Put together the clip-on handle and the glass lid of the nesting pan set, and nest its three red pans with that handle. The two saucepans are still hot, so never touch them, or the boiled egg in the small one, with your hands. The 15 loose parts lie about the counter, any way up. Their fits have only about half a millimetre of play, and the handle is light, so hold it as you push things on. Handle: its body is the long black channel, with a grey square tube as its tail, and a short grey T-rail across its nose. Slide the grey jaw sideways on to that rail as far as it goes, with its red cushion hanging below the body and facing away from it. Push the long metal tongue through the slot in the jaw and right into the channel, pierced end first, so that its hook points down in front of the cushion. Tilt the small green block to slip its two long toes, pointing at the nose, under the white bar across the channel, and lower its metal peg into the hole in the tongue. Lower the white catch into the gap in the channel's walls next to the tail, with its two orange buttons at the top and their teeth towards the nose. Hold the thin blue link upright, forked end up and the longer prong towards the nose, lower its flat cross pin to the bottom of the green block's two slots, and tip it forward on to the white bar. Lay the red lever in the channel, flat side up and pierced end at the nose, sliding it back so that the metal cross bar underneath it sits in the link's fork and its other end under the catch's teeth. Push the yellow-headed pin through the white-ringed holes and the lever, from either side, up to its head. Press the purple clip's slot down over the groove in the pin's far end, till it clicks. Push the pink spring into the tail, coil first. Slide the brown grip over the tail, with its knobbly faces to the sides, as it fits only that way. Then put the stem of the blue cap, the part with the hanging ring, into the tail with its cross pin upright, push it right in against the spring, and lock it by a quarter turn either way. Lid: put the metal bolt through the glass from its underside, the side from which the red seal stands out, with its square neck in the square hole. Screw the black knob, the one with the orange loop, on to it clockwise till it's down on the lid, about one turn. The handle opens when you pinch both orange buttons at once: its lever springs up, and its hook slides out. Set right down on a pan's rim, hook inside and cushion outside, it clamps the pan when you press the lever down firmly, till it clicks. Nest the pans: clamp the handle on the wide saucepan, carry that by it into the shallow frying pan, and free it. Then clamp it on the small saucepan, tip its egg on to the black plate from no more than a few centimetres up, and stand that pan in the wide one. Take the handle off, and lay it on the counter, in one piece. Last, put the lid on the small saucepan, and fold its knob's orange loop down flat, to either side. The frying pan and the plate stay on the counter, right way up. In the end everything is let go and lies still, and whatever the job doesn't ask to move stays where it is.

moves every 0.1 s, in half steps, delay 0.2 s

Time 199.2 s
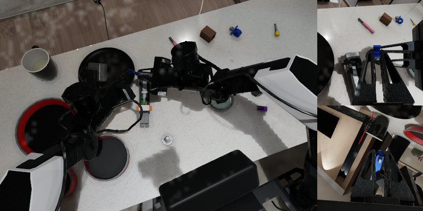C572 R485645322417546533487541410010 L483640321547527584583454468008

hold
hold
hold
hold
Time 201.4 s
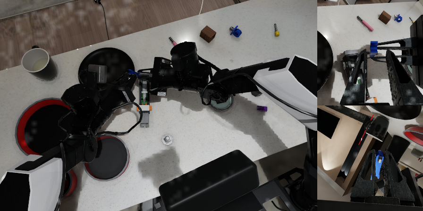C572 R485646322417546533487541410010 L482640318548527583582454467023

L486494487
L488496488
L489496486
L487494485
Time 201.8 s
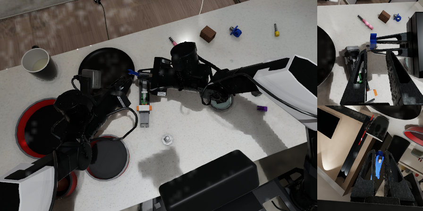C572 R485646322417546533487541410010 L480638315548527583583454468023

L486492487
L486494487
L488496488
L492496494
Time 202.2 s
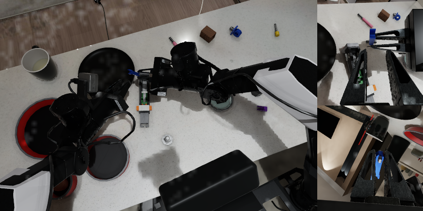C572 R485646322417546533487541410010 L478637312548527583582454468023

L495498498
L494500499
L496500500
L496500500
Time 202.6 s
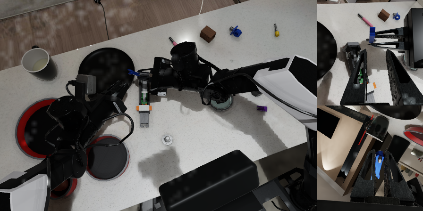C572 R485646322417546533487541410010 L478637312548527584583454468023

L496500500
L496500500
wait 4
R516508494505496485491
R530516487510492472491
R536518483511490466491
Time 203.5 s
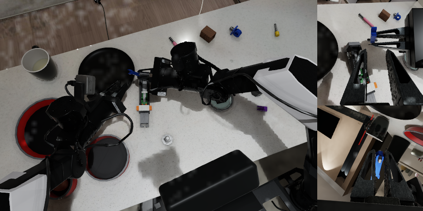C572 R485647322419548532490542410010 L477637312548527584583454468023

R534514482511488466491
R532516482508486467491
R529512480509484469491
R531514481510484467491
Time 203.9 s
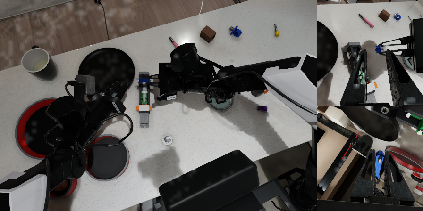C572 R494653319431566530508549413010 L477637312548527584583454468023

R529514480510482467491
R527516479508480468491
R529518480506480468491
R529518480506480468491
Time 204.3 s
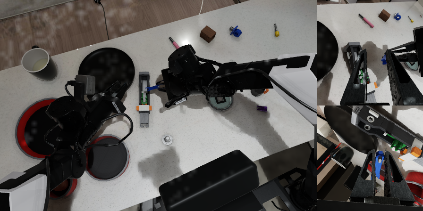C572 R501657316444578527531550419010 L477637312548527584583454468023

R526518481507478470491
R527520479505478469491
R529522480505478469491
R527520479503476469491
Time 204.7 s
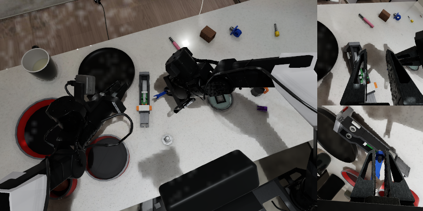C572 R508661313459588525552544427010 L477637312548527584583454468023

R526520481503476469491
R526518481502474470491
R526520481502474470491
R526520481502474470491
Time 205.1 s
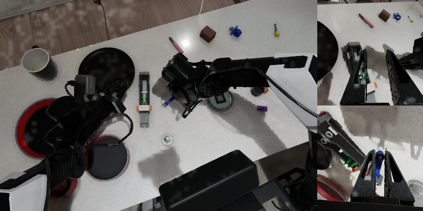C572 R514665310475594521572533438010 L477637312548527584583454468023

R526520481500472471491
R526520481498472471491
R525518483500474471491
R518524484498480479491
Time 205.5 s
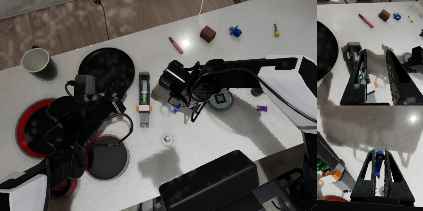C572 R521669307494598519588514455010 L477637312548527584583454468023

R513526486498486486491
R510522492499490488491
R507520494501494494491
R502518495
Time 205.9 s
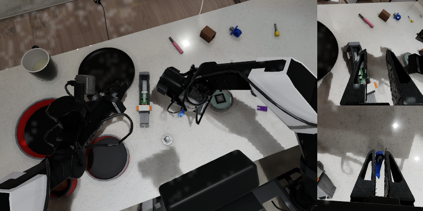C572 R523672306500598518592507462010 L477637312548527584583454468023

R502518496
R501514498
R501514498
R499514497
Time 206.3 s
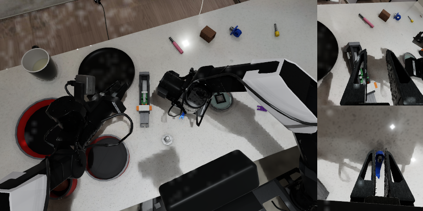C572 R524676305501598518593506463010 L477637312548527584583454468023

R501510498
R501506498
hold
hold
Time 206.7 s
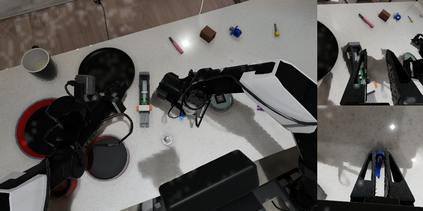C572 R524677305500598518593506463010 L477637312548527584583454468023

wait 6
R502502501498500499522
R502502501498500499522
R500500500498500499516
R499494502
R499494502
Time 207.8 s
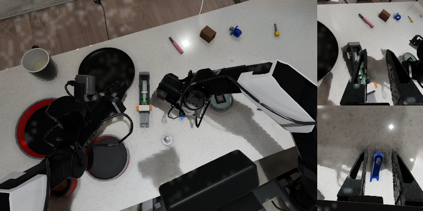C572 R524678305502598518593505464030 L477637312548527584583454468023

R499496502
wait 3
R496488500
R494480499501502503500
R494472495
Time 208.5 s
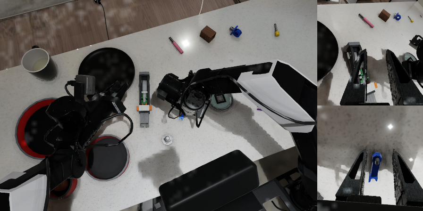C572 R525678305503598517593504464030 L477637312548527584583454468023

R497466492
R494454489
R493442486
R493460490
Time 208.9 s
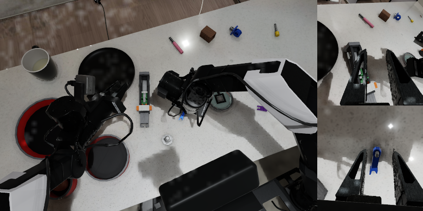C572 R525672304502599517593504463030 L477637312548527584583454468023

R495482496
R498498499
R499502497
hold
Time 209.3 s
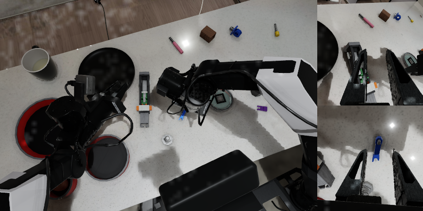C572 R524666303500598518593506463030 L477637312548527584583454468023

hold
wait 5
R500502496500484496500
R501504494501468492500
R498502495501462492500
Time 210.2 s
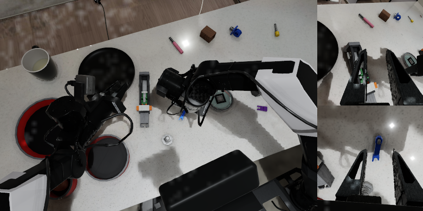C572 R524666303501598518595504470030 L477637312548527584583454468023

R495498496501464492500
R495498496501464492500
R496500494500464491500
R497500497500464491500
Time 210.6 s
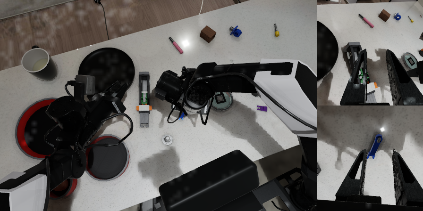C572 R523666302502598519600498496030 L477637312548527584583454468023

R497500497500464491500
R498500495499464493500
R496498494501464494500
R497498497501464492500
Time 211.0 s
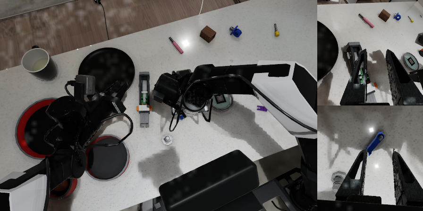C572 R523666301503598519598493518030 L477637312548527584583454468023

R495498496501464492500
R497498497500464491500
R498500495500464491500
R498500495500464491500
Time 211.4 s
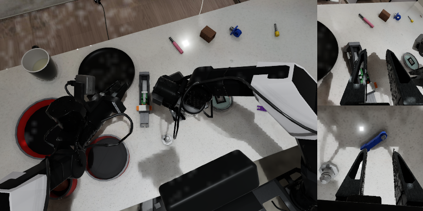C572 R522666300504598521589487543030 L477637312548527584583454468023

R496500494500464491500
R496500494500464491500
R495500496500464491500
R497498497500464491500
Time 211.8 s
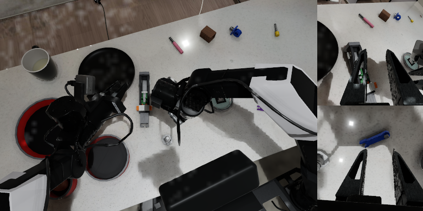C572 R522666299505598522575482564030 L477637312548527584583454468023

R497498497500464491500
R498498495500464491500
R495498496500464491500
R496500494500464491500
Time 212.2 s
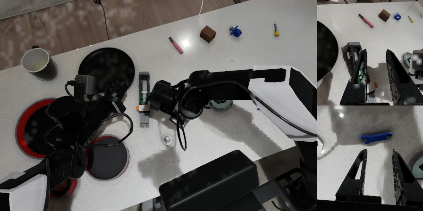C572 R522666299506597523554478581030 L477637312548527584583454468023

R497500497500464491500
R497500497500464491500
R497498497500464489500
R496500494500464489500
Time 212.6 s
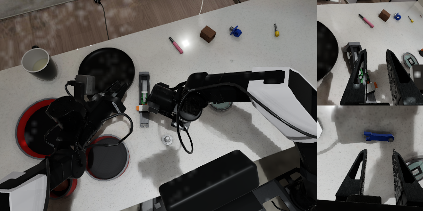C572 R521666298506597524530476592030 L477637312548527584583454468023

R496500494498464490500
R496500494498464490500
R497498497500466491500
R495498496500466491500
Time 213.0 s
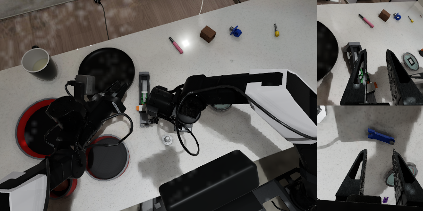C572 R521666297507597525503475597030 L477637312548527584583454468023

R498498495500464489500
R498500495499464488500
R498500495499464488500
R497500497498464490500
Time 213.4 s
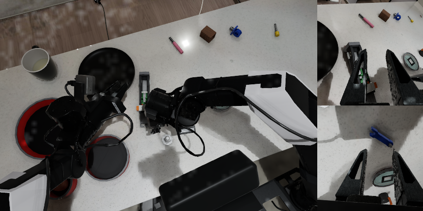C572 R520665296508596526477476594030 L477637312548527584583454468023

R495498496500464491500
R495498496500466491500
R496498494499466488500
R498500495499464488500
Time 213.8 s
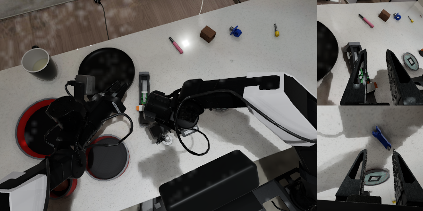C572 R520665295508596527452480586030 L477637312548527584583454468023

R497500497499464488500
R497500497500466489500
R495500496500466489500
R496500494499464488500
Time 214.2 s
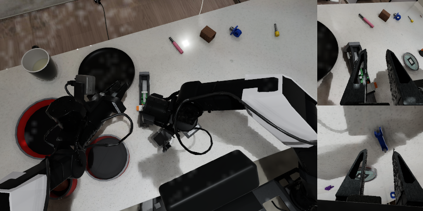C572 R519665294509595529429486569030 L477637312548527584583454468023

R496500494499464488500
R498498495499464488500
R498498495499466488500
R500506500499480493500
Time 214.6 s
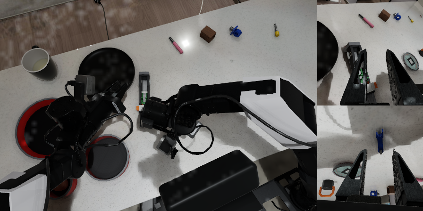C572 R519665293510595531414492551030 L477637312548527584583454468023

R500514504498494499500
R501518507
R506518507
R506518507
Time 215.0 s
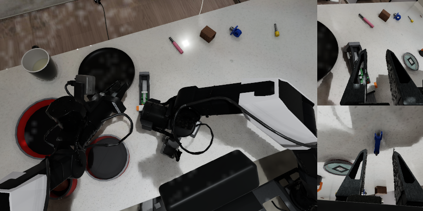C572 R518666294509595531410494543030 L477637312548527584583454468023

R506518507
R504514506
R505508504
R503504503
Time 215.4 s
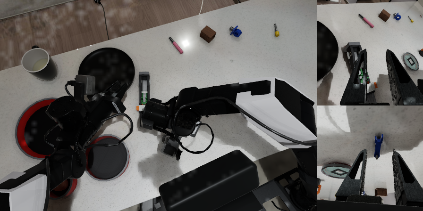C572 R519669294509594532410494543030 L477637312548527584583454468023

R503504503
R501504503
R501502503
hold
hold
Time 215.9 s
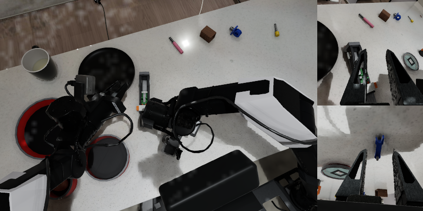C572 R519669295509595531410494543030 L477637312548527584583454468023

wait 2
R502518505
R501534512
R506540511
R505536509
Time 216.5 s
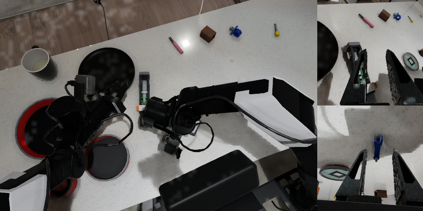C572 R519672296508595531410494543030 L477637312548527584583454468023

R506528507
R504524506
R505516504
R502508501
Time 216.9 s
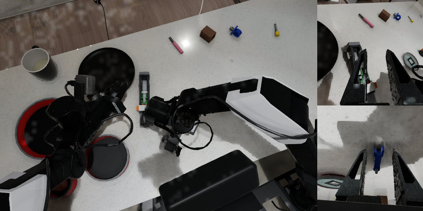C572 R519677298509595531410494543030 L477637312548527584583454468023

hold
hold
R500500500500500500470
R500500500500500500470
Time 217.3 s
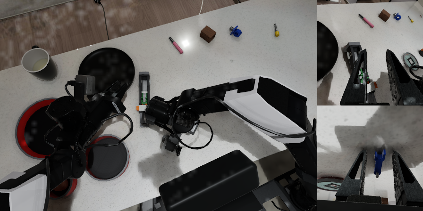C572 R520678298509595531410494543030 L477637312548527584583454468023

R500500500500500500483
R500500500500500500489
R500500500500500500489
R500500500500500500489
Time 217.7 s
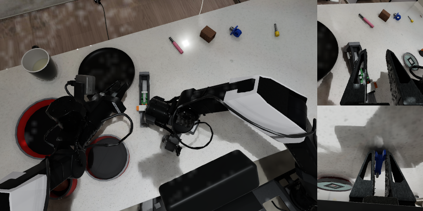C572 R520678298509595531410494543012 L477637312548527584583454468023

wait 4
R498484499
R496468498
R496458500
R491454500
R494468499
R495484498
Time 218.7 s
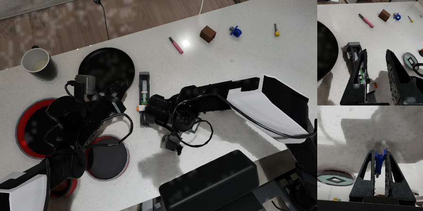C572 R520674298511595530410497543012 L477637312548527584583454468023

R496494498
R497496497
R496496498
R496496498
R498496499
hold
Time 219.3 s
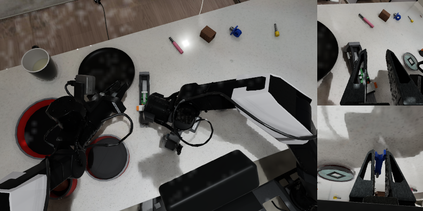C572 R520672298510595530410495543012 L477637312548527584583454468023

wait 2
R495490502497510512490
R489482506494520524490
R484474510491524531490
R487476514491526529490
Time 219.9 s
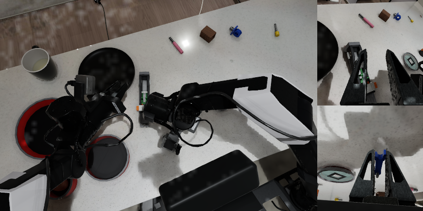C572 R517670297504596528413489549012 L477637312548527584583454468023

R487476514491526529490
R487478514491524529490
R487478514491522529490
R487480514490522528490
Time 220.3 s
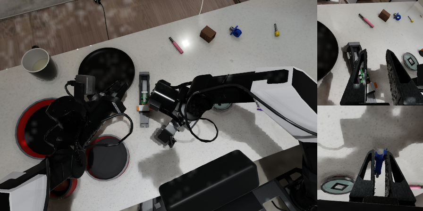C572 R514665299488597522426477563012 L477637312548527584583454468023

R485482513489522530490
R485482513489522530490
R487484514489520530490
R487484514489520530490
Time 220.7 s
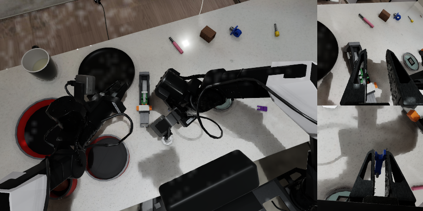C572 R510662300471594517443469576012 L477637312548527584583454468023

R487486514489518530490
R485486513488518532490
R485488513488518532490
R487490514488516532490
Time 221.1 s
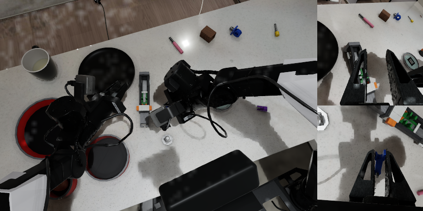C572 R505658301453587513460465585012 L477637312548527584583454468023

R485490513488514532490
R486490516488514532490
R485492513486512531490
R485496513486512531490
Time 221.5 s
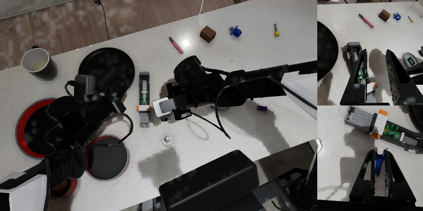C572 R501656303435575511477466591012 L477637312548527584583454468023

R483498514486510531490
R483498514488508532490
R483502514487506534490
R483506512485504533490
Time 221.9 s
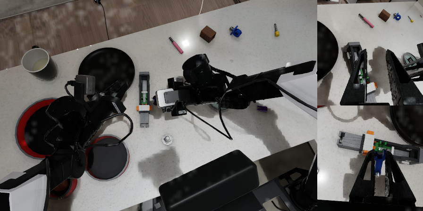C572 R496652305419558510491472596012 L477637312548527584583454468023

R483510514486502531490
R482512516488500532490
R483516514490498528490
R486520511490498522490
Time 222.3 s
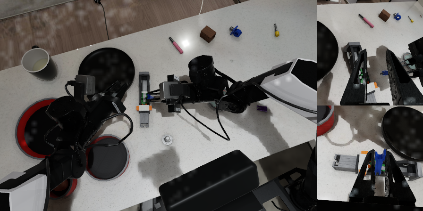C572 R491650307407537505498480598012 L477637312548527584583454468023

R489518510492498518490
R494514508495498511490
R499518508498498505490
R498518510499498506490
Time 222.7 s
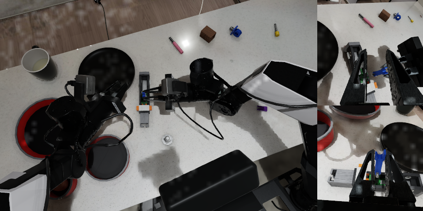C572 R488652308403524502498485599012 L477637312548527584583454468023

R497518512499500508490
R498518510
R501510507
R502504505
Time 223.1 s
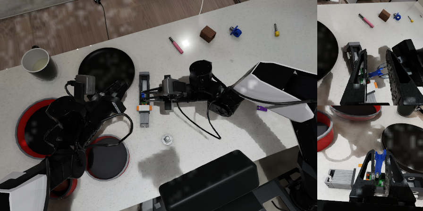C572 R488655309402521500498487599012 L477637312548527584583454468023

R502500505
R502500505
R502500505
R502500505
hold
